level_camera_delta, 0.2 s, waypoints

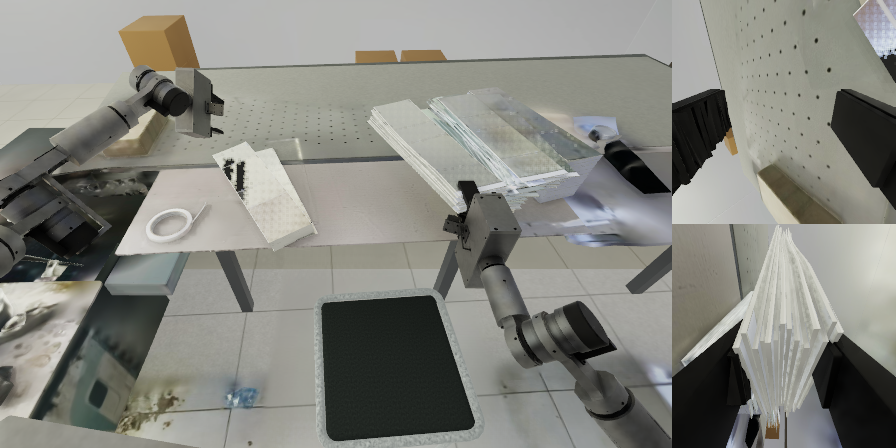R 239 404 464, 3 2 100, -2 -100 2, 32. L -337 426 834, 8 64 76, -7 77 -64, 72. Base. Head 8 46. Camera 550, -1 72 70, 100 2 0

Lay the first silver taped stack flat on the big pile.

R500500500500500500468 L502500502500500500500 B500500500 E500500
